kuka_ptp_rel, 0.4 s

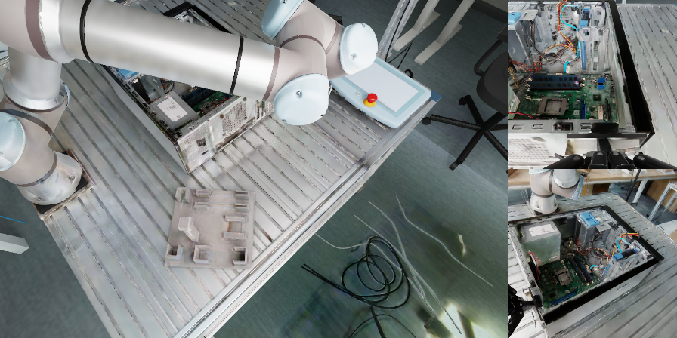R joints 44 -55 69 -73 -63 37, 593 -247 170, 0 64 -77, 100 0 0, 0. Camera 195 -617 728, 31 33 -89, 74 -67 0

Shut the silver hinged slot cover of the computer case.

PTP_REL {A1 -0.61, A2 0.70, A3 -2.09, A4 1.43, A5 -0.45, A6 -0.48}
